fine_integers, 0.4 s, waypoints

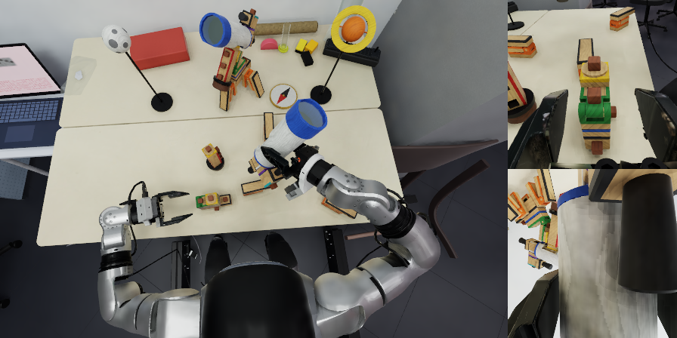R 313 -55 258, 68 65 -34, -49 75 45, 60. L 211 176 113, 18 -96 -21, -98 -17 -6, 51. Camera 138 0 703, 27 -1 -96, -5 -100 0
31310,-5451,25753,-2722,19967,8303,5982,21076,17582,11251,14891,-13139,12632,5107

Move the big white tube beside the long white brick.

31074,-6907,24494,-718,20491,8701,4706,21874,18349,8071,14929,-13327,11558,5170
